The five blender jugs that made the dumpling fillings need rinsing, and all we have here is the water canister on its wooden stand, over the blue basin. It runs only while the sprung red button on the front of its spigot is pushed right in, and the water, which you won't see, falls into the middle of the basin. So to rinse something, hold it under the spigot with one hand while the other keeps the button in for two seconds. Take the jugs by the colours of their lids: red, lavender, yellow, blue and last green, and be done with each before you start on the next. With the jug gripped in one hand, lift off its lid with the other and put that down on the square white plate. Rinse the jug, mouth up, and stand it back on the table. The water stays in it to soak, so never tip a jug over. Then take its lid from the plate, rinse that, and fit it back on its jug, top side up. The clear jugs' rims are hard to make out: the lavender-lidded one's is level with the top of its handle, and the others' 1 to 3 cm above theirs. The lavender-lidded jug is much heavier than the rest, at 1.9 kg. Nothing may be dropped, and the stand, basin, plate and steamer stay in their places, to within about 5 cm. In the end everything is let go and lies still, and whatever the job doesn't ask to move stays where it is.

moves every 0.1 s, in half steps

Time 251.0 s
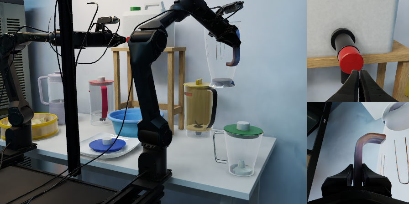C510 R575502535578558522465513593016 L468494591566503575575504434000

R567554486493526507490
R565564498495518505490
R561568512497510504490
R559572523
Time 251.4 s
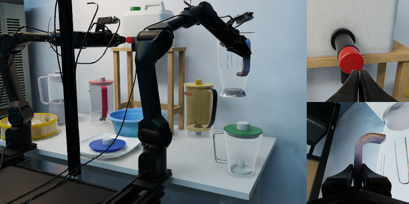C510 R585512535578562512474514595016 L468494591566503575575504434000

R544552519
R539554522500498500490
R539558524500494498490
R544568529500492498490
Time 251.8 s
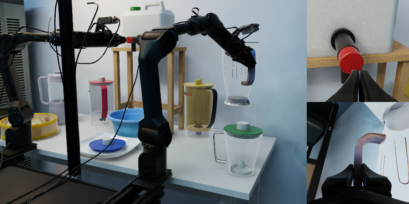C510 R591521539577562513472514595016 L468494591566503575575505434000

R533554521500494498490
R531558521498492500490
R531562523500488498490
R536570530500486498490
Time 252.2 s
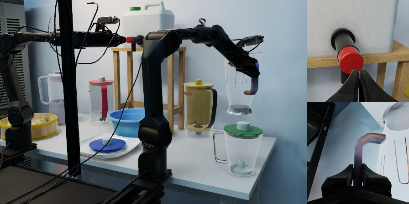C510 R596531543576562517468514594016 L468494591566503575575505434000

R527554522500488498490
R523558522498486500490
R523564524498484498490
R528574529500482498490
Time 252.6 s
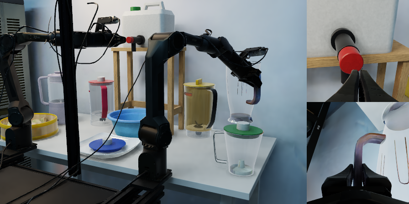C510 R599541547575562522461515591016 L468494591566503575575505434000

R519558521500486500490
R517560519500486500490
R514558516500486498490
R514558516502486498490
